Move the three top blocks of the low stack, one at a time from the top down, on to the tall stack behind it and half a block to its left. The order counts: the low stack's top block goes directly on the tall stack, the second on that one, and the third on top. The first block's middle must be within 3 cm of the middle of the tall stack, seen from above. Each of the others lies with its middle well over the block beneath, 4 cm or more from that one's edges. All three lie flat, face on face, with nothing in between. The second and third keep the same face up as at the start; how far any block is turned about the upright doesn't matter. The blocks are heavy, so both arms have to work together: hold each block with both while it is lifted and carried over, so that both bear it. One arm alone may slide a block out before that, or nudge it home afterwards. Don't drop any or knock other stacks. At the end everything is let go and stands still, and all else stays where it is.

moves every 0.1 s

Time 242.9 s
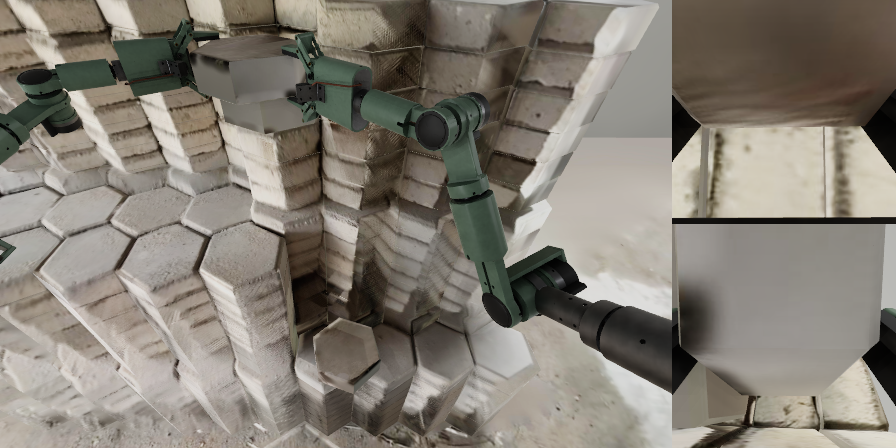C542 R477551409433500575499400500073e571614321 L442551438586501550499600500073e352576325 E496542

R500508502 L500506501
R500507502498500500514 L500505500500500500514
R500507501 L499504500
R500507501 L500504500
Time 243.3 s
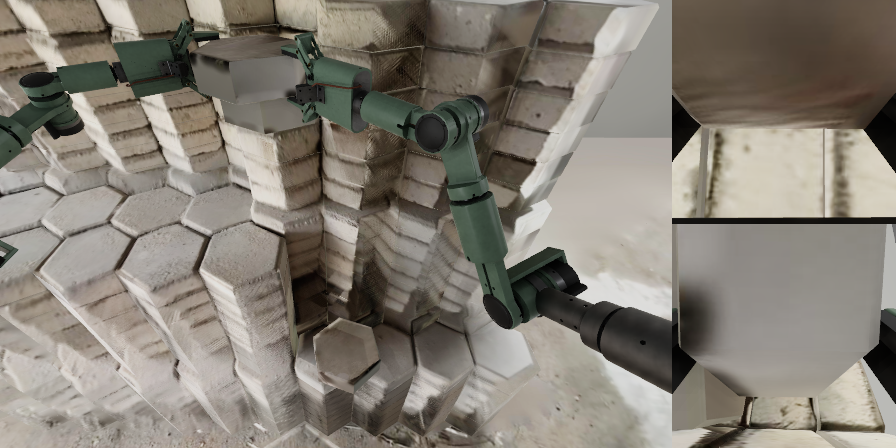C542 R477550409433499574499400498074e571614321 L442551438586499550501600500073e352577324 E496542

R500506501 L500503500
R500507501 L499503500
R500507501 L500503500
R501505501 L500502501
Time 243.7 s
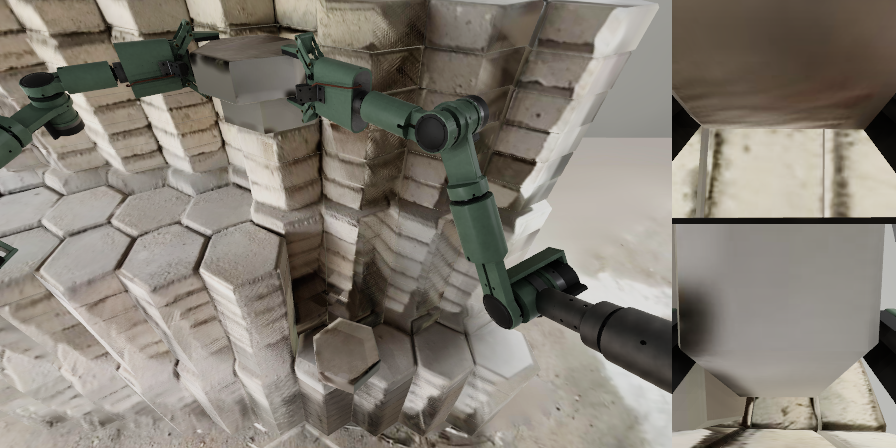C542 R477550409433499574499400499074e572614321 L442551438586499550501600500073e352577324 E496542

R500503500
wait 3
R501500500 L499499500
L499499499
R504500496 L495499496
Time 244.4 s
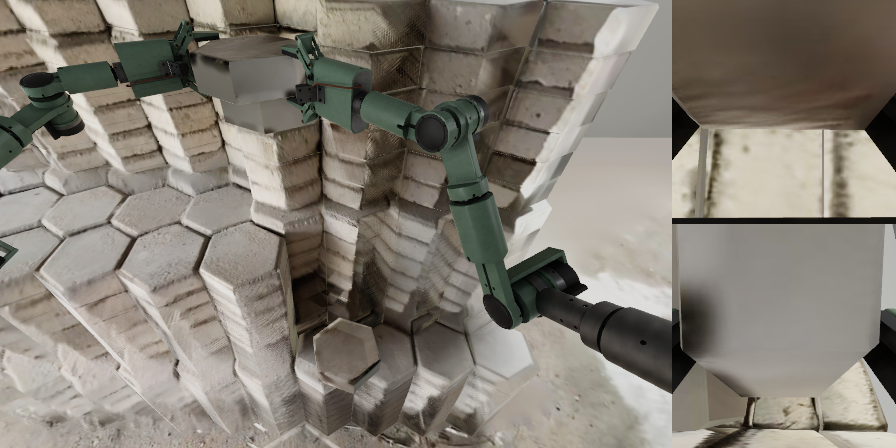C542 R477551409433499574500400499074e572614321 L442551438586499550501600500074e352577324 E496542

R508500492 L491499494
R509500490 L489499492
R508500489 L490499491
R507500489 L491499491
